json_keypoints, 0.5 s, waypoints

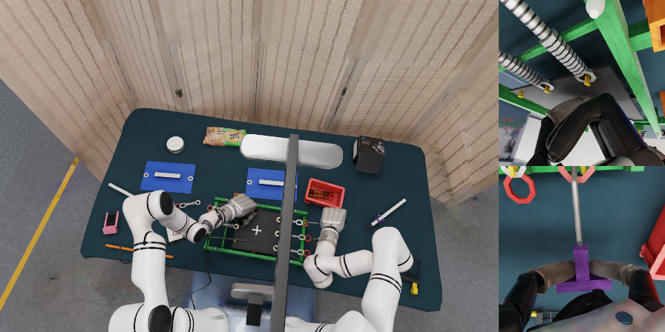R 379 -260 84, -2 -22 -97, 100 -10 0, 12, tips 14 97 112, 4 114 148, -8 77 94, -25 82 78, -43 75 77. L 372 43 60, -45 -42 -79, 80 -58 -14, 1, tips 13 98 104, 43 106 137, 34 76 79, 51 74 70, 61 80 51. Camera 14 26 1205, 46 3 -89, 10 -99 2
{"right": {"points": [380.7, -233.7, 200.9, 362.4, -258.9, 83.9, 394.7, -262.1, 84.0], "thumb": [14.3, 96.8, 112.4], "index": [4.5, 114.0, 148.0], "middle": [-8.0, 77.5, 94.0], "ring": [-24.7, 81.7, 77.5], "little": [-43.1, 75.4, 77.0]}, "left": {"points": [425.8, 93.7, 155.1, 380.7, 37.3, 58.7, 364.1, 49.5, 61.6], "thumb": [13.1, 98.2, 103.7], "index": [42.9, 105.5, 136.6], "middle": [34.2, 75.7, 78.8], "ring": [51.0, 74.5, 69.9], "little": [60.8, 80.4, 51.2]}}

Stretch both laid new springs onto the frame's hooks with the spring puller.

{"right": {"points": [381.7, -253.6, 200.0, 370.0, -278.7, 82.8, 389.9, -280.8, 82.9], "thumb": [14.3, 96.7, 112.9], "index": [4.5, 113.7, 147.9]}, "left": {"points": [425.8, 93.8, 155.0, 380.3, 37.7, 58.6, 364.3, 49.4, 61.5], "thumb": [13.2, 98.2, 103.9], "index": [42.8, 104.9, 136.3]}}
